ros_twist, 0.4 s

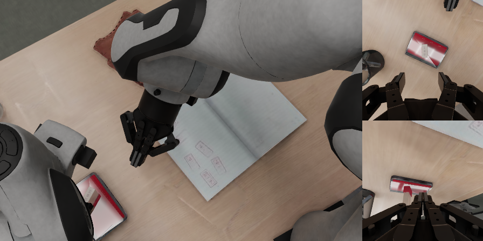R 323 7 96, -36 61 -70, -87 -50 1, 1. L 289 158 181, 3 1 -100, -81 -58 -3, 55. Camera 81 40 928, 30 -16 -94, -48 -88 0

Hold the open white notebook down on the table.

finished: true
